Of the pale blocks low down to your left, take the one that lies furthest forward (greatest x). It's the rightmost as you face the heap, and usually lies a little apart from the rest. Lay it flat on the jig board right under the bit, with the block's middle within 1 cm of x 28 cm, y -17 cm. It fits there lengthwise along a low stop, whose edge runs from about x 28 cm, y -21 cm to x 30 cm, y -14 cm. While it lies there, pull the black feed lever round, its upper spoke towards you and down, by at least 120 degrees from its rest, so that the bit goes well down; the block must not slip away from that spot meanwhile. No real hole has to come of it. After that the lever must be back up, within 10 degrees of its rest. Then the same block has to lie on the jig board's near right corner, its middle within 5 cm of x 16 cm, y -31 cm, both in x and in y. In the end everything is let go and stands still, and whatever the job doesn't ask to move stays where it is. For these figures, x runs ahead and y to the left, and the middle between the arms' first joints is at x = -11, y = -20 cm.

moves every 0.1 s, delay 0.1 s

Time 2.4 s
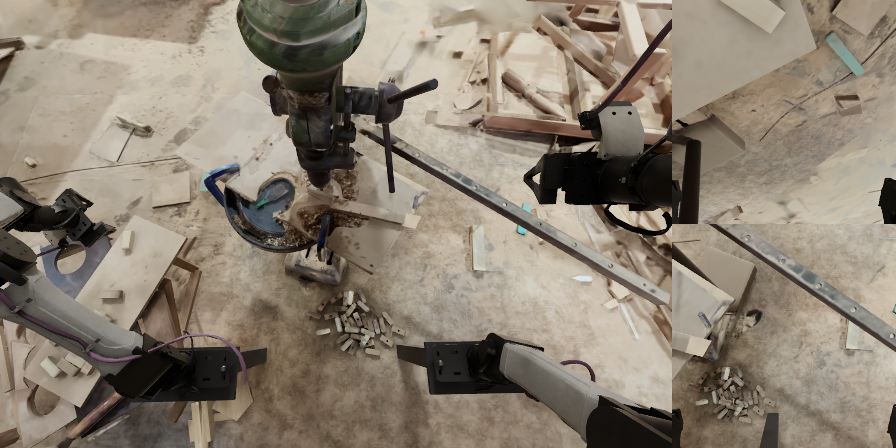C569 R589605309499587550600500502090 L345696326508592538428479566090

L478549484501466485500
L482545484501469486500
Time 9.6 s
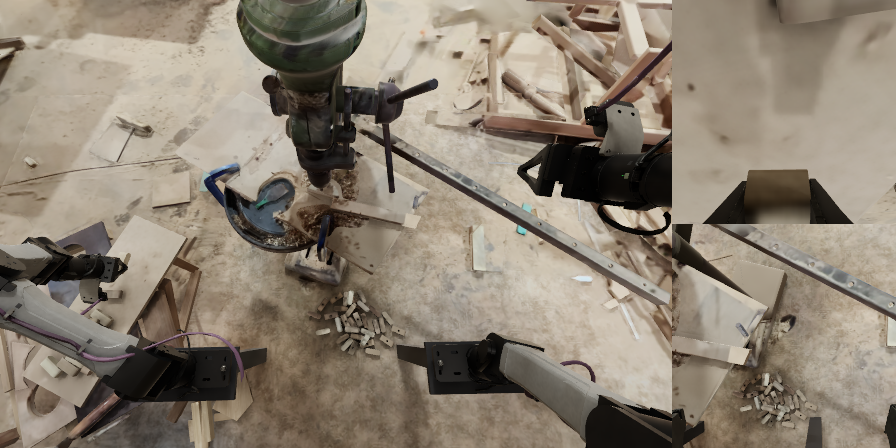C569 R584603310487584552598519495086 L347724299506597522401502515022

R482481505505506519500 L530463513504519500490
R482480505505505520500 L528461514505520501490
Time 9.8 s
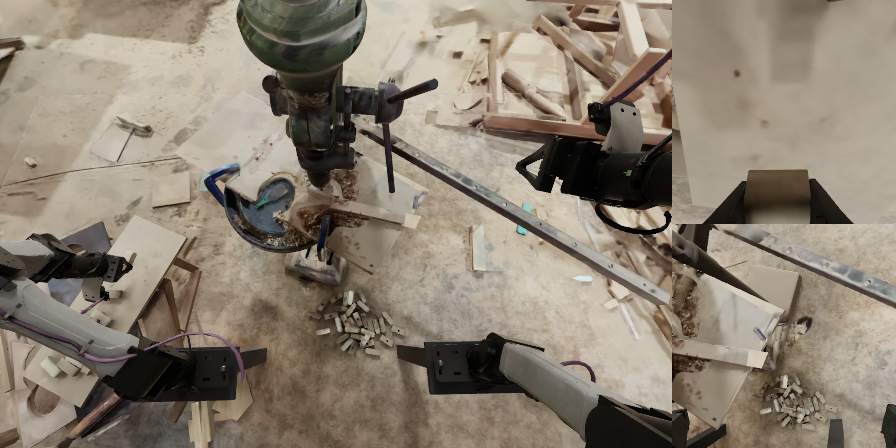C569 R582602311481583553596527492084 L353720299509597521403504523022

R482480505504505520500 L528460514505520501490
R482480505504505520495 L530461514505520500490
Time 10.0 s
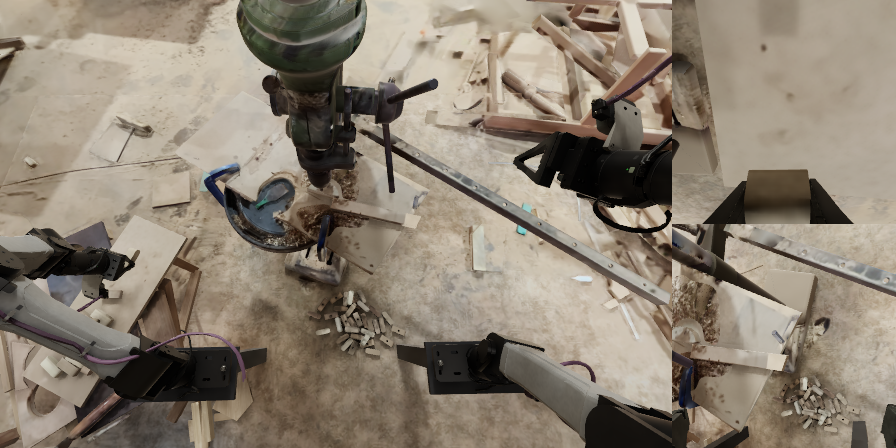C569 R580601311476580554593535489084 L357715300511597521405503532022

R481479505504504520495 L532463512505520500490
R481480504503504521500 L533464512505520499490
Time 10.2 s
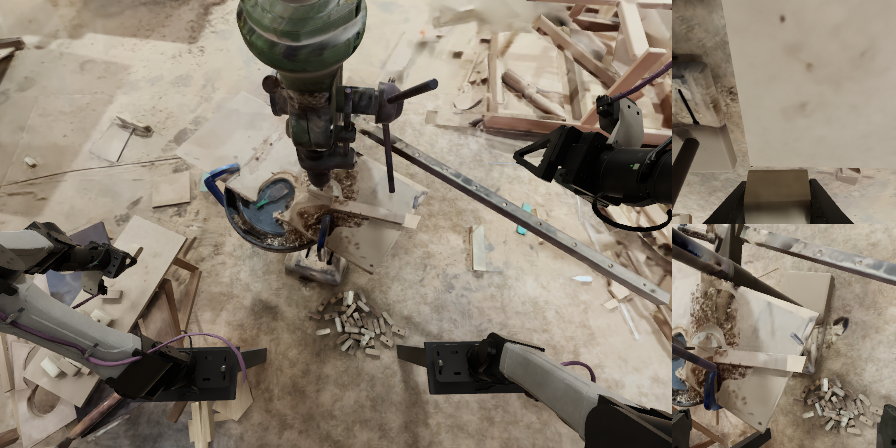C569 R578599312471578556589543487081 L362709301513597521409503541022

R481480504502504521500 L535465511505520499490
R481480504501503520500 L535465512504520499490
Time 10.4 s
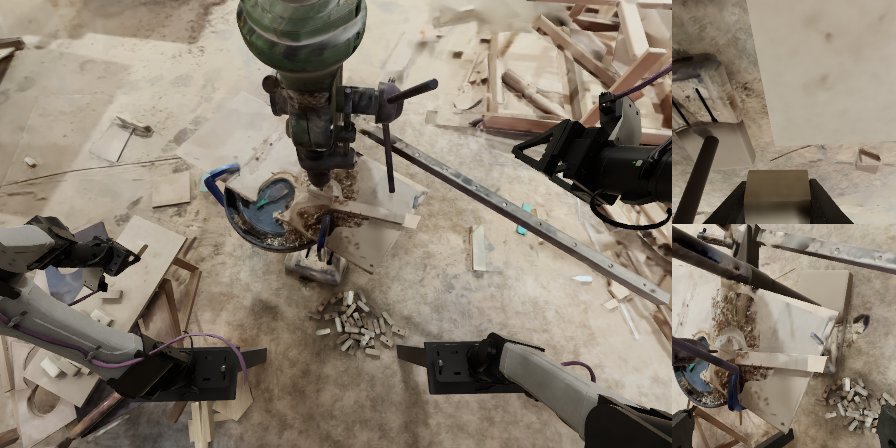C569 R576597313465575557584551484080 L368704302515597521413503549022

R481480504501503520500 L537466511504519498490
R485483503502502516500 L526474509504514498490
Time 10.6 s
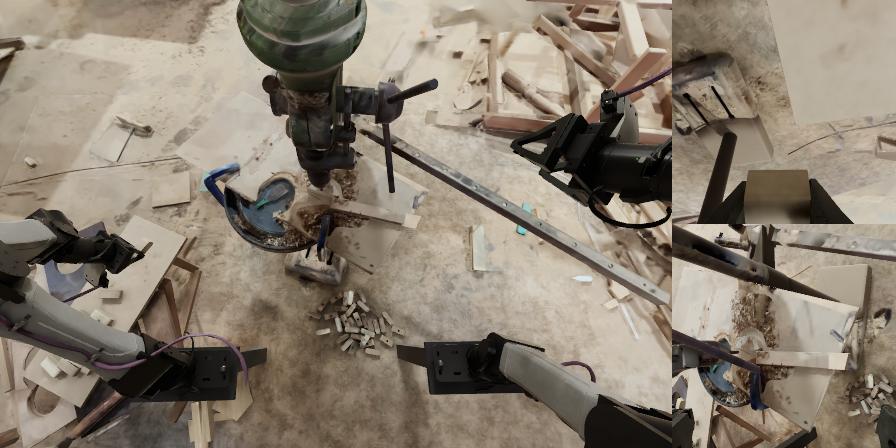C569 R573595313459571557578560481080 L375698304518596520420502560022

R486484504501501516495 L528476508504514498490
R485484504500501516495 L531475508504514498490
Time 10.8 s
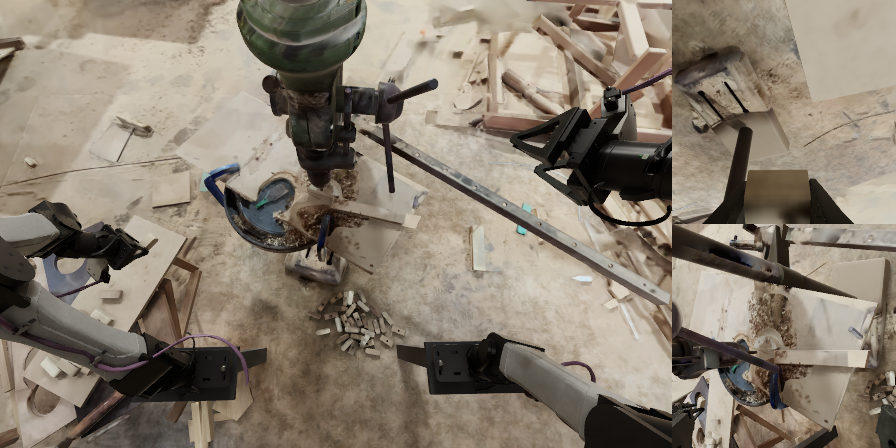C569 R572594314456569558574564480079 L378696305520596520423502564022

R483484503499501518500 L537471509504516498490
R486486504500500515500 L530474511504514498490
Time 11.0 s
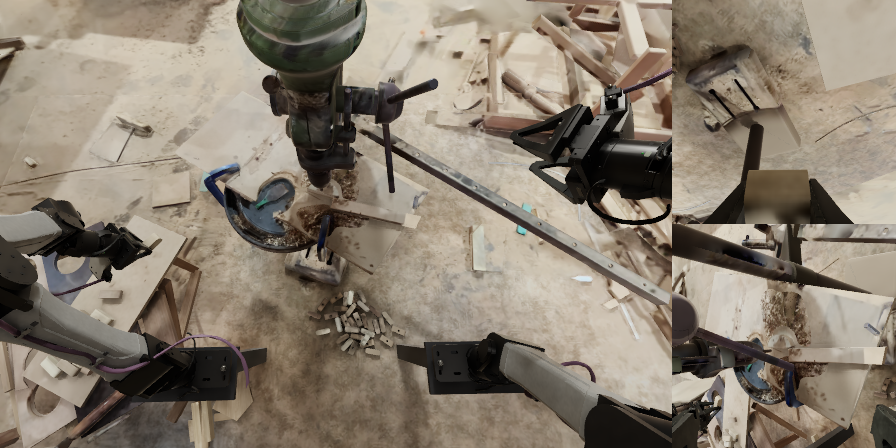C569 R570592314451565558568570478075 L384692305522596519428503570022

R486485504499500515500 L530474511504514498490
R485485504498499516500 L533475509503514497490
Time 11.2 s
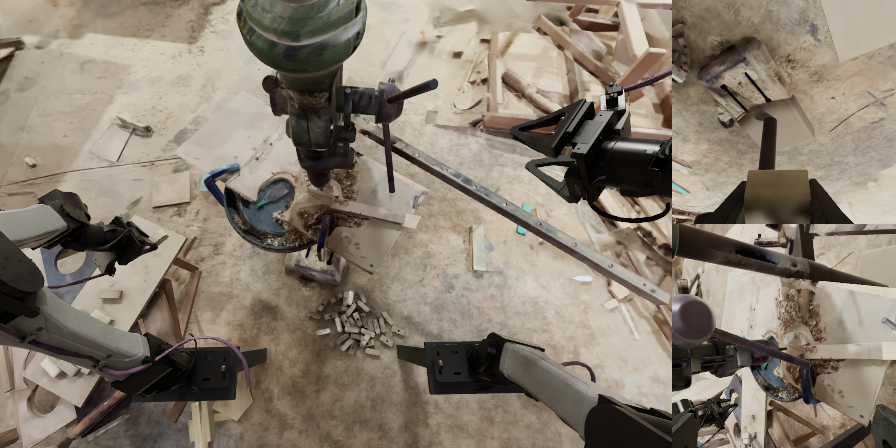C569 R569591314448563558564573478075 L388689307524595519433502574022

R483485504497499518500 L537471509504515497490
R485485503499499515500 L531474509504513497490
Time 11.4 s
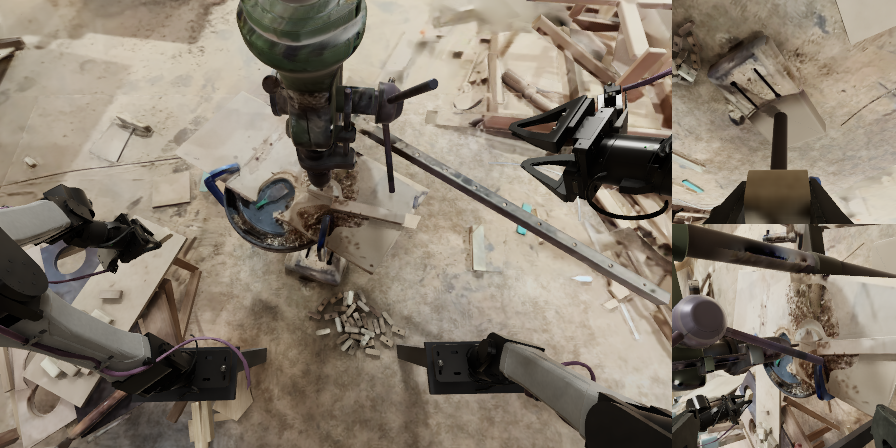C569 R567591315445561557559577475075 L392686307526595517437503578022

R484483503499499515495 L532475508504513497490
R482483502498498516495 L534476508503514496490
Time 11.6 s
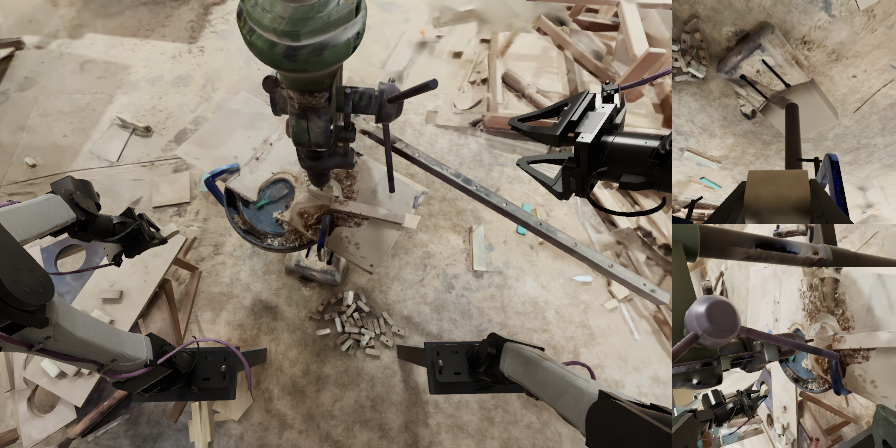C569 R566589315441558557553580473074 L397683309528595517443502582022

R480483502497497518500 L539473510503515496490
R483486502498497515500 L531475511504513497490
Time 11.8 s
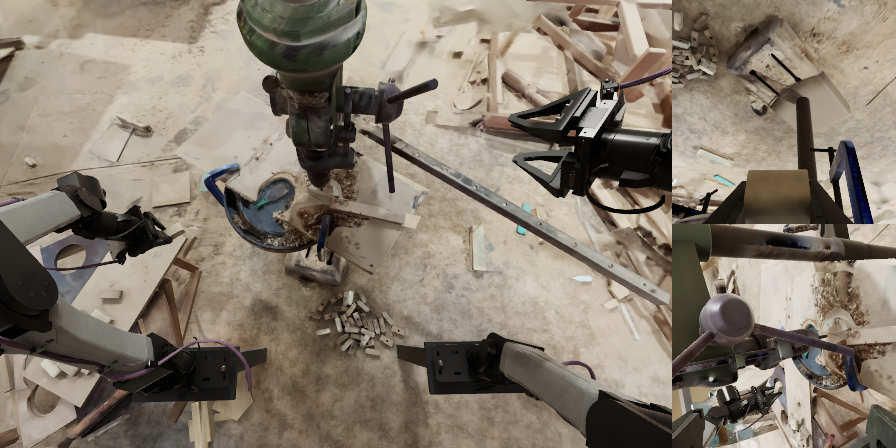C569 R564588316438555556548583472071 L402680309530594514449504586022

R483486503497497515500 L531476514505512497490
R482486502496496516500 L533477517505513498490
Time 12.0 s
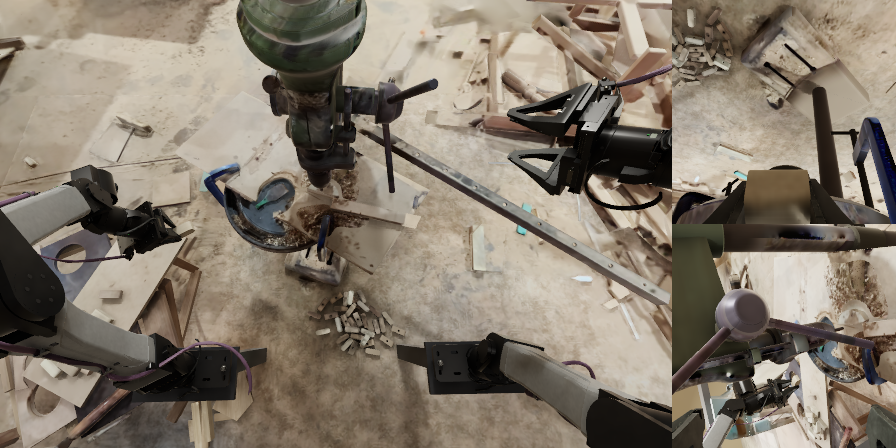C569 R562585316433550555541586470071 L409677309533594511457505590023

R481486503494496517500 L538476520505515498490
R484488502495496514500 L531478519505512498490
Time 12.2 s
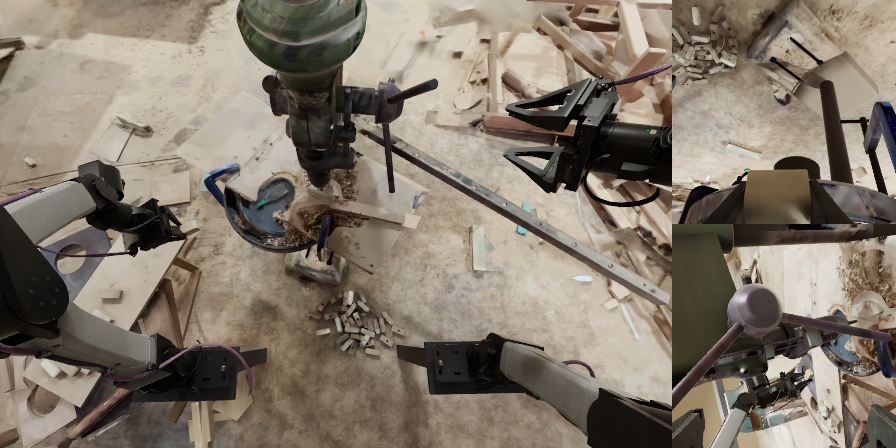C569 R561585317430548554536588469071 L413676310534594509461505592023

R484487501495496514495 L531480519505511497490
R483485501495495515495 L534482518504512497490
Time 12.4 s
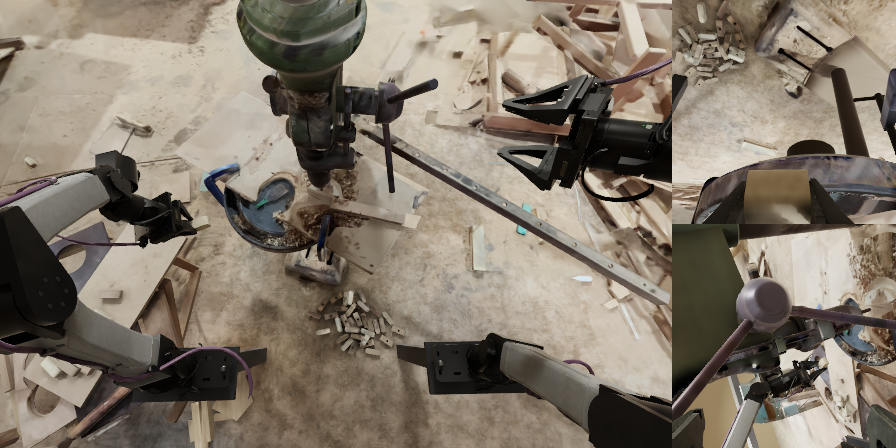C569 R559584317427545552531589465069 L419674313535593507469504595023

R481483501495495517500 L540482521504514497490
R484485501496495514500 L535485519504512497490
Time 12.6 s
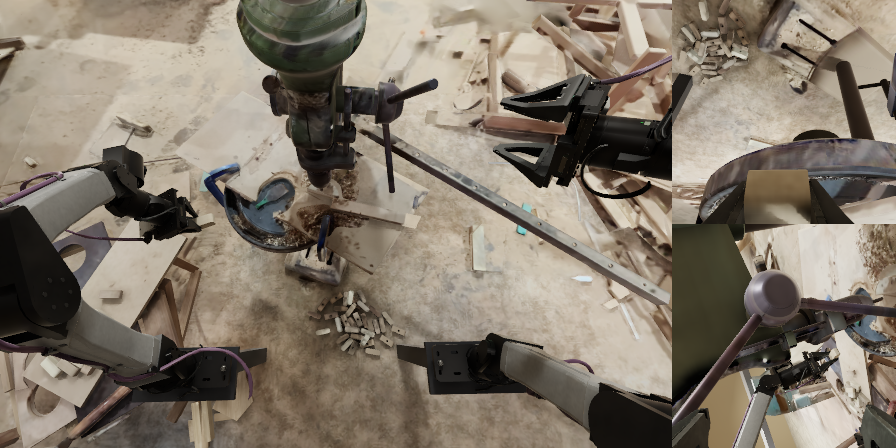C569 R557583318424542550525589463066 L424672314536593506474504597023

R484485501495495514500 L534489517503511497490
R483486501494494514500 L536494516501511496490
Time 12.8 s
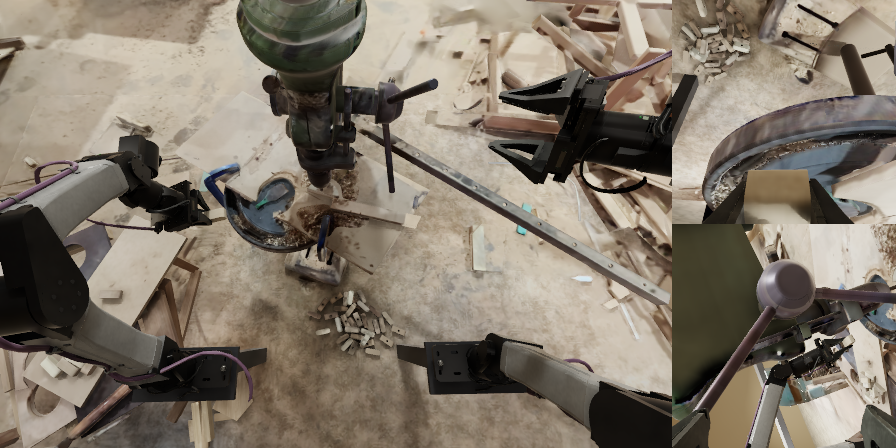C569 R555581318421538548519590461066 L431669317537593505483501599023

R481486501492493516500 L541495518500512496490
R484487500494494513500 L535495516500510496490
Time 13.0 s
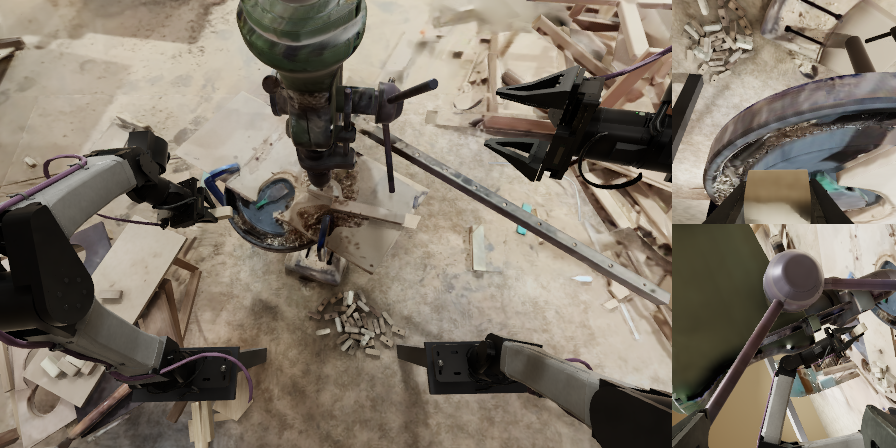C569 R554580319418535545515589458066 L434669319538593504487501599023

R485486500494494513495 L536497515500509496490
R484485500494493513495 L538499515500509496490
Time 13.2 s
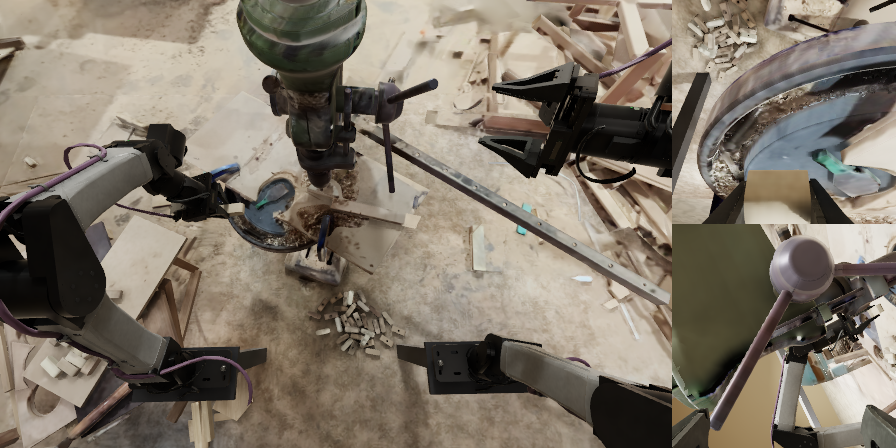C569 R552579319416532543511588455065 L441669321539592501495501600023

R482485500492492514500 L543501519500510496490
R485487500494493512500 L537501516500508496490
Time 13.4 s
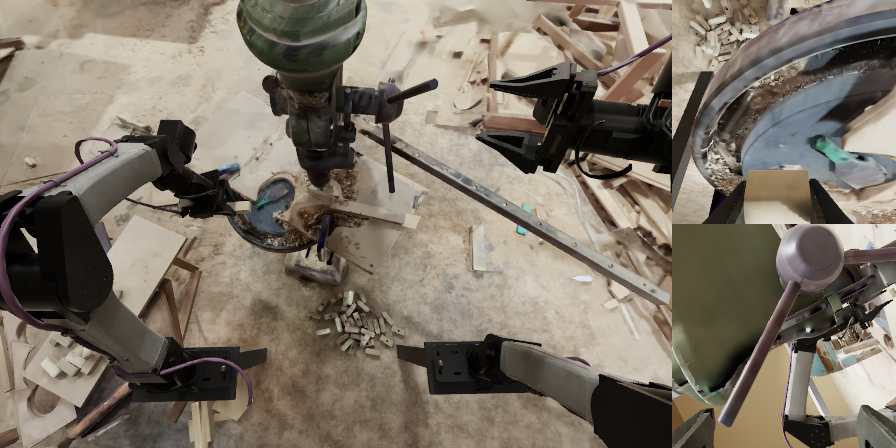C569 R550578319413529540507587452061 L445669323539592499500501600023

R487487499495494511500 L537502515500507495490
R488487499496494510500 L538502515499506495490
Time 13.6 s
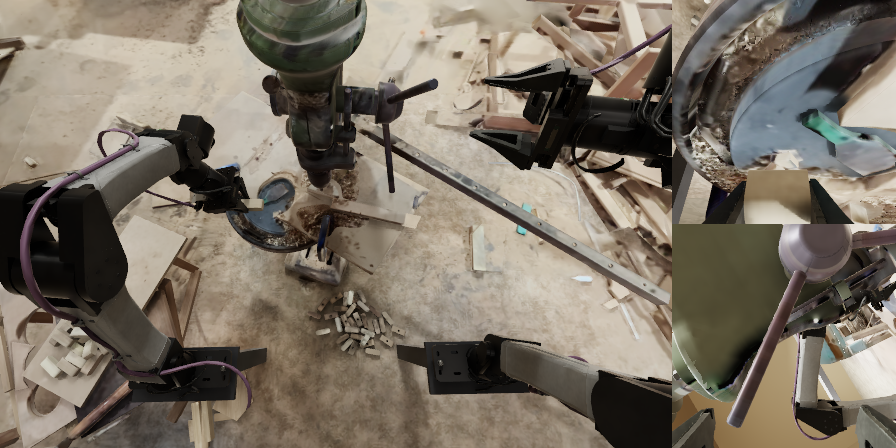C569 R549577320411526537503585448061 L452669325540592497506501600023

R488489498495494510500 L543504518499507495490
R490492498496494508500 L536503515500506496490
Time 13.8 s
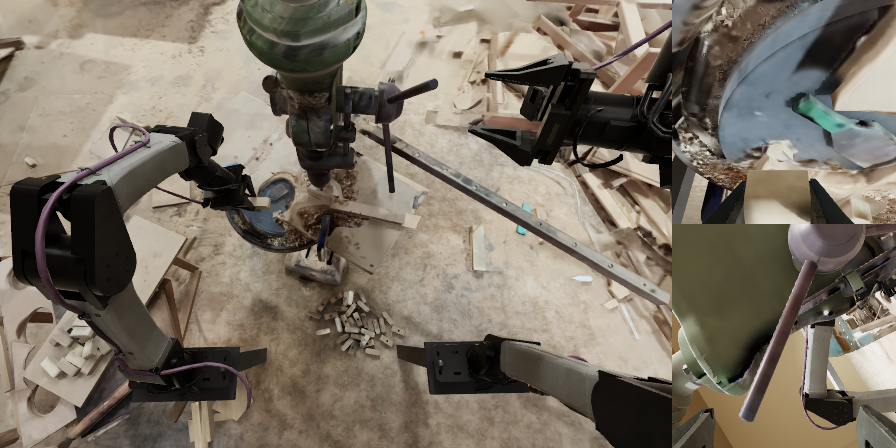C569 R547574320409522535500585447061 L458670328541591495511501599023

R492496499497495506500 L535503511499505496490
R494497499498496504500 L531502509499503496490
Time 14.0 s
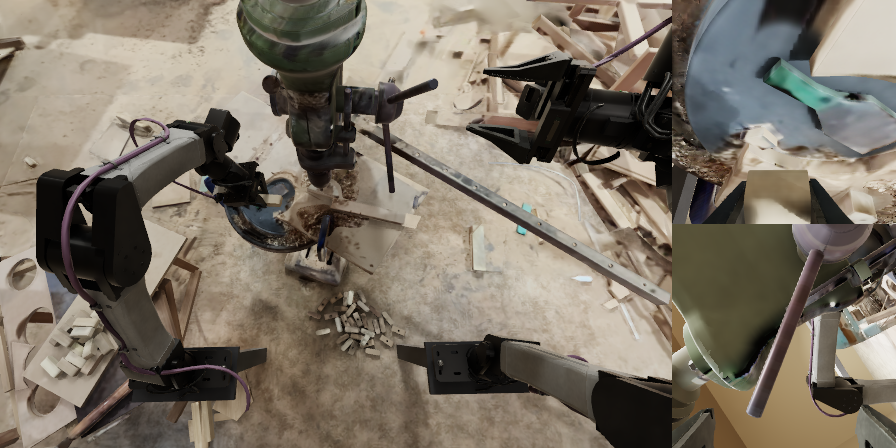C569 R547574320408521534498584445061 L463671328541591493515501599023

R495499498499496503500 L530502511499502496490
R495500498499497502500 L527503510499501497490
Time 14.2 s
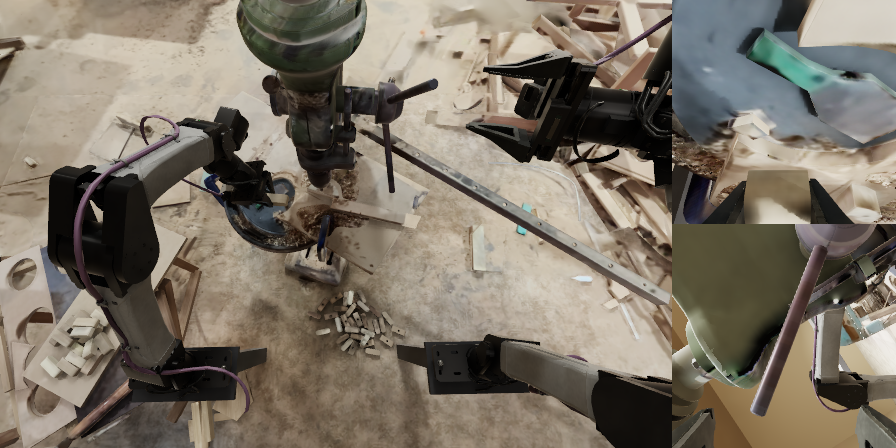C569 R546573320408520534497583445061 L466671329542591492516501599023

R495500498500497502500 L525502508499501497490
R496500499500497501500 L522502507499500497490
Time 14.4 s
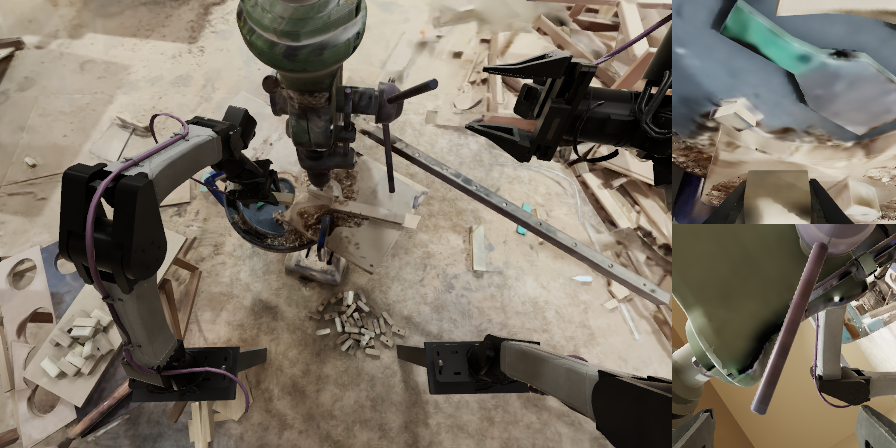C569 R546573320407519533497583444061 L470672331542590491518501598023

R498500499 L518502506499499497490
L517502506499499497490
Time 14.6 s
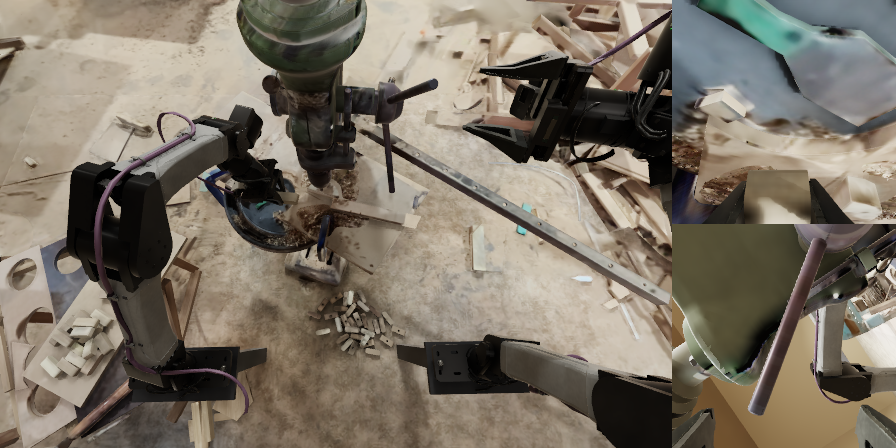C569 R545574320407518532497583444061 L472672331542590491518501598023

R500498498 L517502506
R500497498 L517502507
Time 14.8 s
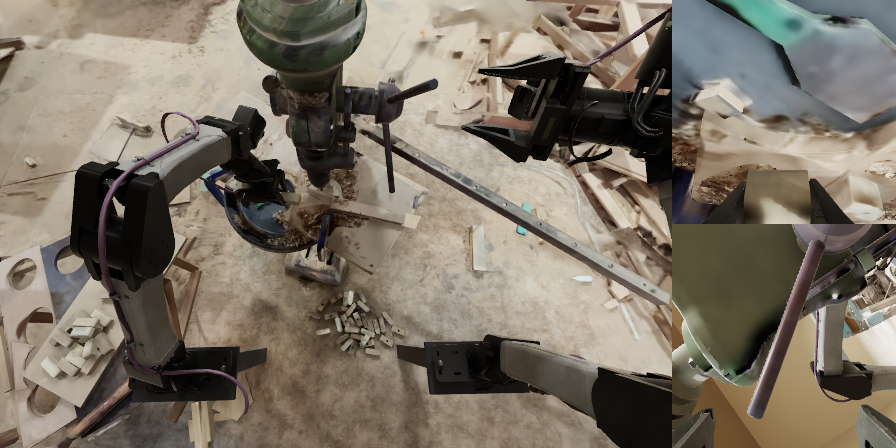C569 R545574320407518531497582443061 L473672331542590490518502598023

R500497498 L518502506
R500497499 L515501507501499497490
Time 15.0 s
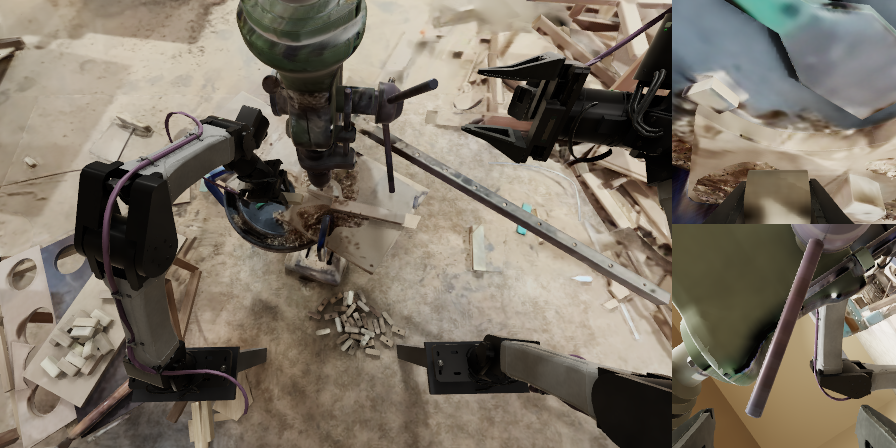C569 R545574320407518531498583444061 L475673331542590490518503598023

R500497499 L513501507501499497490
R500498500 L510500508501499497490
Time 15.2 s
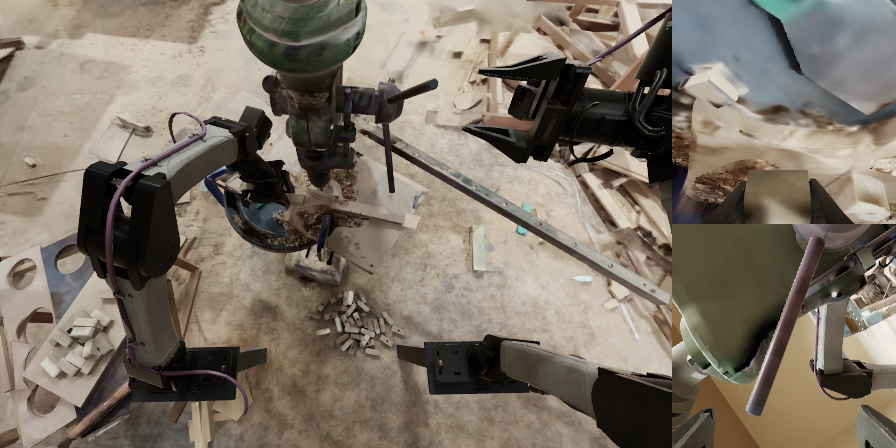C569 R545574320407518531498583444061 L476673330542590490518503598023

L509500509502499497490
L509500509502500497490
